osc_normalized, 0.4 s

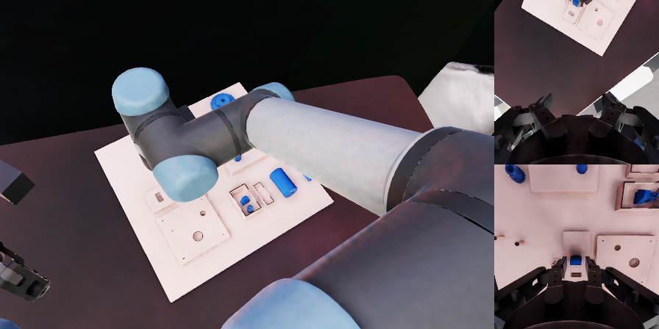R 526 67 47, 0 1 -100, -95 -32 0, 33. L 328 248 289, -3 0 -100, -68 -74 2, 85. Camera 154 2 753, 47 -11 -88, -23 -97 0

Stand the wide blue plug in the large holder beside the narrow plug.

[-0.004, 0.003, 0.005, 0.000, 0.000, 0.000, 0.30, 0.000, 0.000, 0.000, 0.000, 0.000, 0.000, -1.00]
